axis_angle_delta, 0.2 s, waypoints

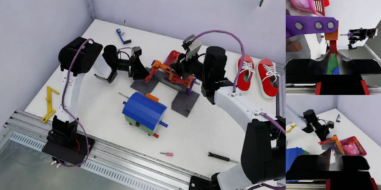R 379 -15 206, 49 84 -24, 86 -51 -2, 12. L 368 92 103, 14 -99 2, -1 2 100, 27. Camera -153 -67 800, 50 17 -85, 33 -94 1

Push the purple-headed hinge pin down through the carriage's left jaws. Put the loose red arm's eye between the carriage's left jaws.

right gripper: 0.0
left position: 0.4 0.1 -0.3; rotation: 0.09 0.95 0.30 1.0; gripper: 0.0
